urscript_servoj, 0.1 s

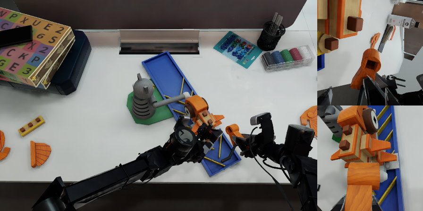R joints -10 66 43 -25 -46 -10, 305 -233 151, 57 62 -54, 46 -78 -43, 24. L joints -57 104 74 5 2 -94, 296 -155 169, 45 -77 -45, 34 -32 88, 52. Camera 5 1 938, 47 2 -88, 0 -100 -2
servoj([-0.1815, 1.1434, 0.7457, -0.4367, -0.8062, -0.1757]) # right
rq_move(186) # right
servoj([-0.9916, 1.8207, 1.2856, 0.0867, 0.0366, -1.6461]) # left
rq_move(103) # left

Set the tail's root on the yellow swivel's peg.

servoj([-0.1711, 1.1111, 0.7231, -0.4278, -0.8291, -0.1574]) # right
rq_move(253) # right
servoj([-1.0064, 1.8365, 1.3186, 0.0702, 0.0034, -1.6420]) # left
rq_move(106) # left
